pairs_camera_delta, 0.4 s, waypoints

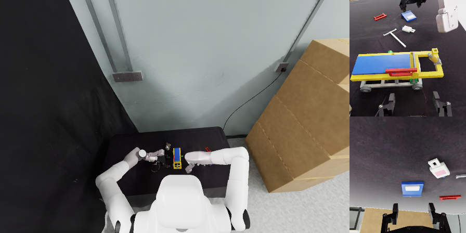R 272 384 1154, 55 35 76, -44 -65 62, 56. L -55 389 1169, 84 34 43, 3 75 -66, 70. Camera 1181, -3 -67 -74

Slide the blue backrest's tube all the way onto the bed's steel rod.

R: position x=+14 y=+26 z=+38 rotation rx=+0.1 ry=-0.3 rz=+0.3 grip=-1 | L: grip=+1
